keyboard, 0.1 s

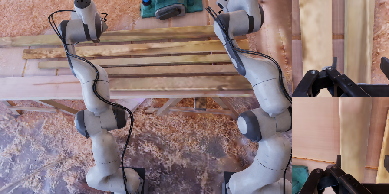R 242 1083 748, -6 97 24, -5 24 -97, 72. L -429 1087 776, -16 96 21, 4 -21 98, 73. Camera 1986, -14 93 34, 99 15 0

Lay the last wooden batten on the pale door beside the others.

R> a1 r9 s20 x1 L> a1 r9 s20 x1
